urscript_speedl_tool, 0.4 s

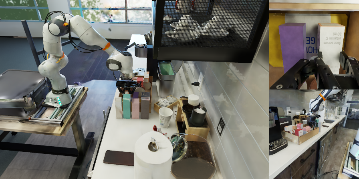R -59 786 1088, -1 100 0, -99 -1 11, 35. Camera 862, 0 55 83, 100 0 0

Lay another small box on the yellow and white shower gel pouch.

speedl(in_tool([0.000, 0.001, 0.000, 0.00, 0.00, 0.00]), a=5)
rq_move(254)
